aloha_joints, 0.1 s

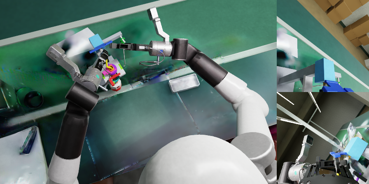R joints 36 42 -31 -82 109 34 28, 551 -91 359, 45 86 24, 54 -5 -84, 34. L joints -54 14 42 -94 -118 20 62, 570 -46 311, 67 -53 -52, 0 -70 71, 12. Camera 153 50 1059, 28 -17 -95, -52 -86 0
[-0.941, 0.239, 0.732, -1.645, -2.063, 0.350, 1.089, 0.17, 0.625, 0.733, -0.540, -1.429, 1.903, 0.594, 0.491, 0.50]

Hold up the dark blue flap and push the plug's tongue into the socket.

[-0.963, 0.244, 0.749, -1.620, -2.073, 0.345, 1.072, 0.00, 0.625, 0.733, -0.540, -1.429, 1.903, 0.594, 0.491, 0.50]
